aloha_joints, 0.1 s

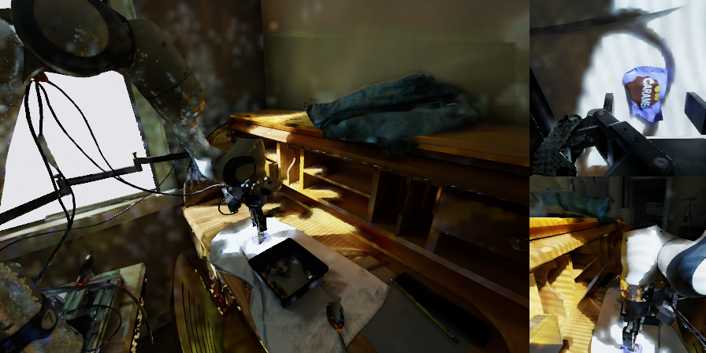R joints 17 30 5 -121 -6 152 30, 530 224 53, 0 -1 -100, 3 100 -1, 65. Camera 361 -382 532, 30 87 -39, 94 -35 -6
[0.305, 0.519, 0.086, -2.116, -0.113, 2.647, 0.520, 0.77]

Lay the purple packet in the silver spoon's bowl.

[0.322, 0.585, 0.071, -2.086, -0.111, 2.683, 0.566, 0.78]
